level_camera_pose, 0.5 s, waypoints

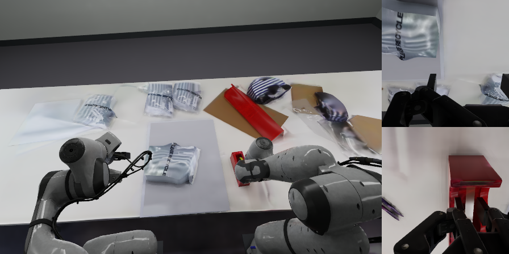R 280 1024 510, -2 99 12, -99 -1 -13, 26. L -355 739 441, -6 89 46, -100 -3 -6, 89. Camera 1123, -2 77 64, 100 3 0
R570756378498599512401499487026 L411685360494589546400497494089

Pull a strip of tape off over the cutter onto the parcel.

R570756377498599513401499487026
